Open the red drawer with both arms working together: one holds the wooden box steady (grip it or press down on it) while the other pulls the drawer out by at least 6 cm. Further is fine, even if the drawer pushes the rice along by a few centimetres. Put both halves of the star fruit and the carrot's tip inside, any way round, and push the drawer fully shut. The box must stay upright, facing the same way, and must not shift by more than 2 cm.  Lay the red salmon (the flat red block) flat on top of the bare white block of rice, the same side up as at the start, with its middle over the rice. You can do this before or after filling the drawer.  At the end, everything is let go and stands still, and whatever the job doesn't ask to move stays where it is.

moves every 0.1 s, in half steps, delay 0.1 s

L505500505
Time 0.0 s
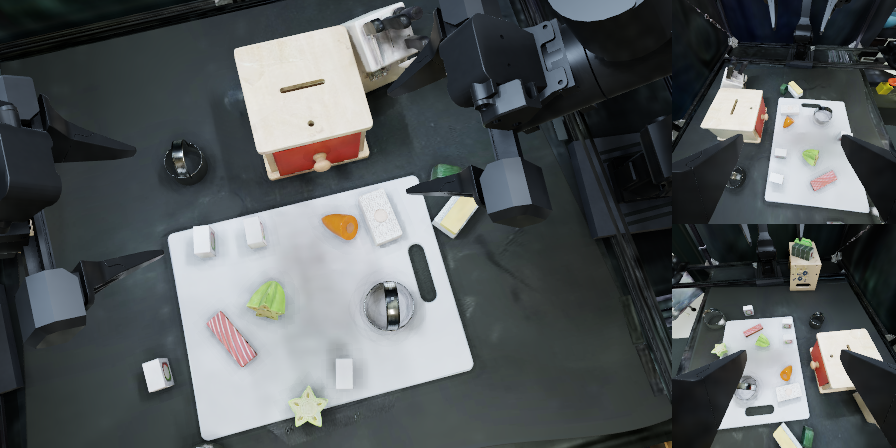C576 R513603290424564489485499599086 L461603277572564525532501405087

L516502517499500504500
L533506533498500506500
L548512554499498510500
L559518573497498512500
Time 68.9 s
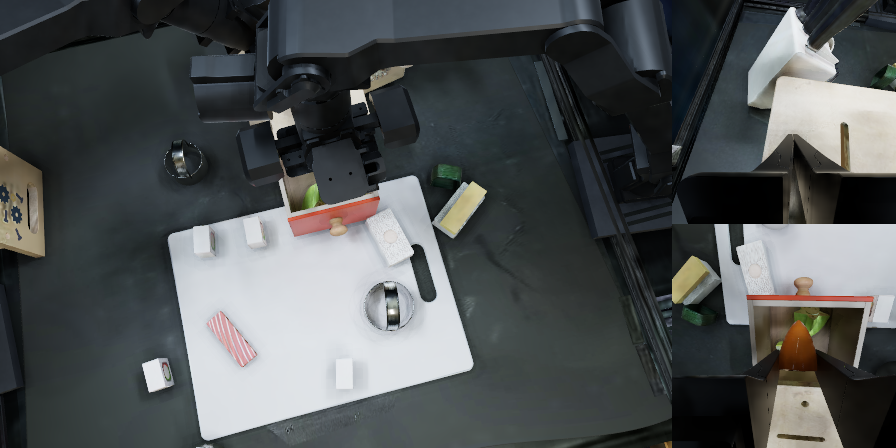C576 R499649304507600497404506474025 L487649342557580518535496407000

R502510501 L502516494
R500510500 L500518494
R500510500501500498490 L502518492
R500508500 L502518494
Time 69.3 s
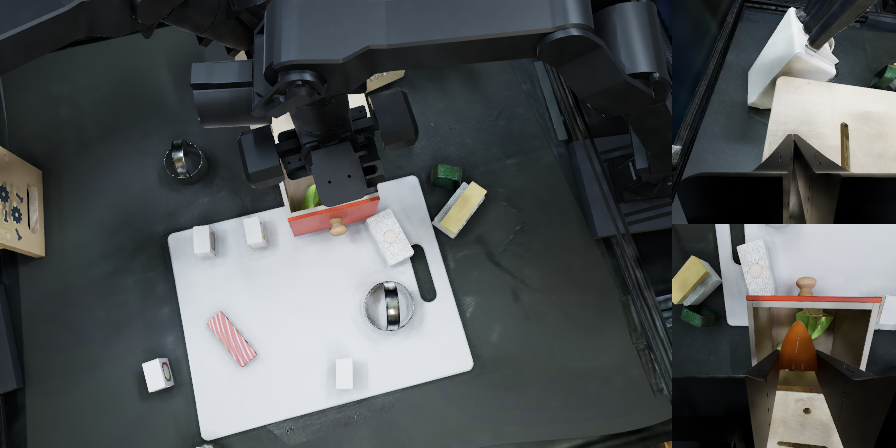C576 R499650304509600497404508474025 L487649342557580518535496406000

R502510501499500498490 L502516494
R501512502 L502516494
R500510500501500498490 L502518494
R500510500 L502516492
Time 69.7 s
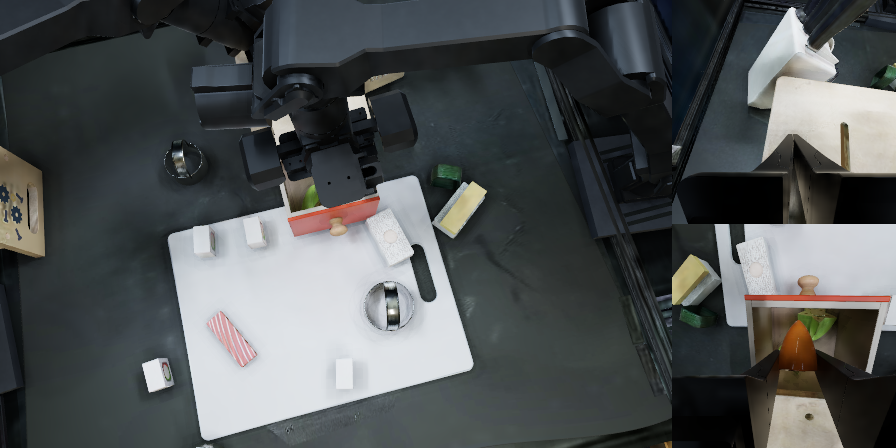C576 R500652305510599496404509474025 L487649342557580518535496407000

R500510500501500496490 L502514494
R502512501 L502518494
R502508499 L502516494
R502510501501500498490 L502516494
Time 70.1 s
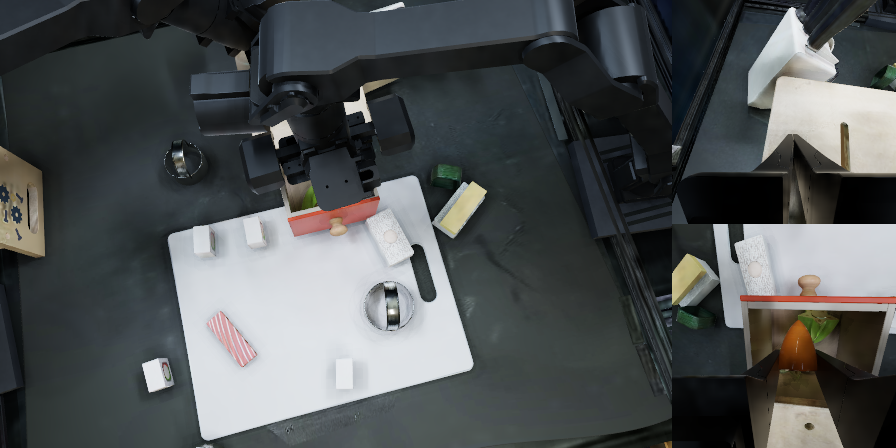C576 R500654304512599497404511474025 L487649342557580518535496407000

R500510500 L500516494
R500510500501500496490 L502516494
R502510501 L502516494
R500506500 L502516492
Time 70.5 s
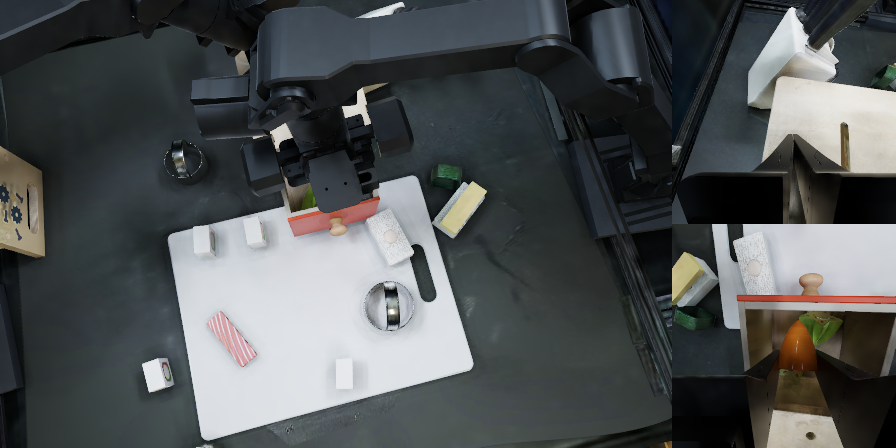C576 R500656304514599497404513474025 L487649342557580518535496407000

R502508501 L502516494
R498508499 L501516496
R500508500 L502514494
R502510501 L502516494
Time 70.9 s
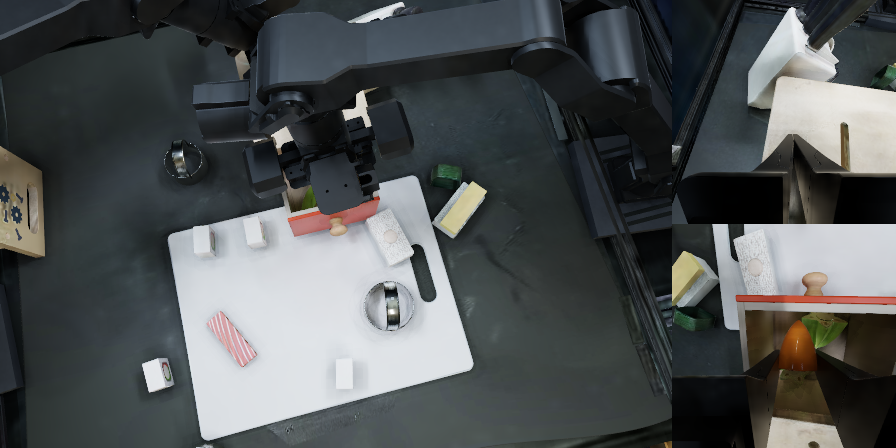C576 R501658304515599497404513474025 L487649342557580518535496407000

R502510501 L502516494
R500510500 L502516494
R500510500 L502514494
R502510499 L502516494
